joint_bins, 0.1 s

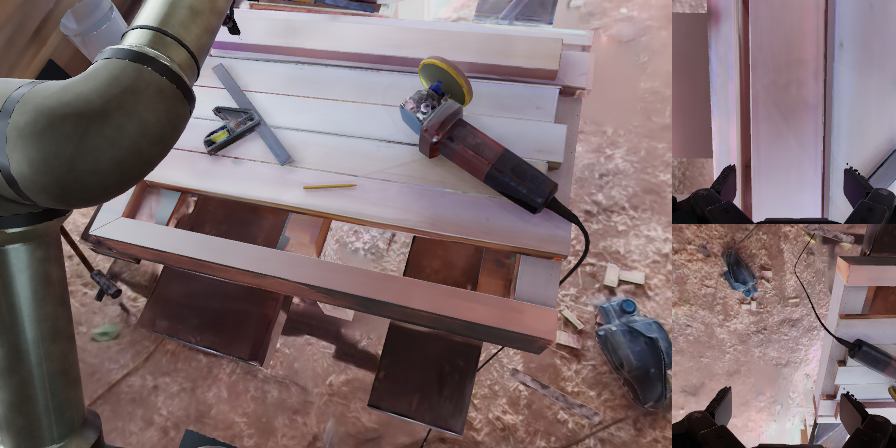R joints 45 -126 111 -96 -70 -40, 377 -308 408, 48 1 -88, 0 100 1, 87. L joints 96 -42 45 -93 -91 -84, 791 457 163, 0 -2 -100, -100 -1 0, 88. Camera 152 -27 768, 38 26 -89, 29 -94 -16

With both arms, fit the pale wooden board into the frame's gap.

129 130 126 128 128 127 254 128 128 128 128 128 128 255
